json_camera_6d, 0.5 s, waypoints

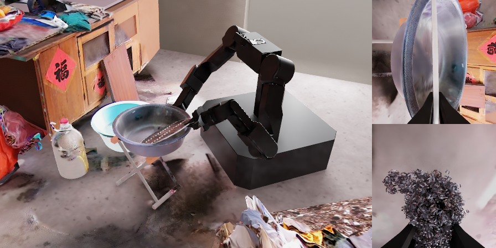R -76 80 2216, 2 81 59, -59 -47 66, 34. L 5 2 1632, -81 30 50, -44 -88 -17, 7. Camera 1400, 0 -83 -56
{"right": {"position": [-0.076, 0.080, 2.216], "rotation": [-0.809, 0.361, -0.464, -0.587, -0.470, 0.659], "gripper": 0.034}, "left": {"position": [0.005, 0.002, 1.632], "rotation": [-0.391, 0.359, -0.848, -0.436, -0.883, -0.172], "gripper": 0.007}}

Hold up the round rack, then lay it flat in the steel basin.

{"right": {"position": [-0.070, -0.048, 2.090], "rotation": [-0.556, 0.167, -0.814, -0.803, -0.362, 0.473], "gripper": 0.000}, "left": {"position": [-0.055, -0.017, 1.619], "rotation": [-0.684, 0.218, -0.696, -0.212, -0.972, -0.096], "gripper": 0.000}}
